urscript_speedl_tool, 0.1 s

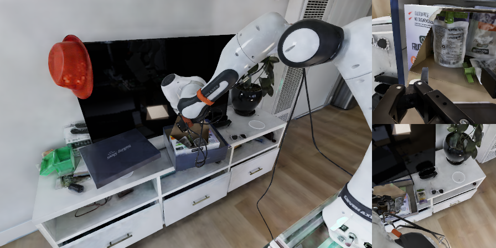R 52 537 803, 35 89 29, -85 43 -30, 70. Camera 1229, 0 53 85, 100 -1 0

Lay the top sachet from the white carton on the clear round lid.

speedl(in_tool([-0.013, 0.021, 0.131, -0.01, -0.02, -0.02]), a=5)
rq_move(48)
